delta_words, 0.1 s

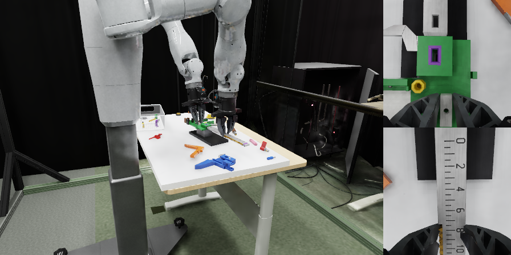R 147 352 973, 0 100 1, 85 0 52, 26. L 35 351 1133, 14 96 -23, -85 0 -52, 12. Camera 422, 0 32 95, 100 0 0

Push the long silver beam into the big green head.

R left 3 away 3 tipaway 0 close 26 L tipaway 0 close 12
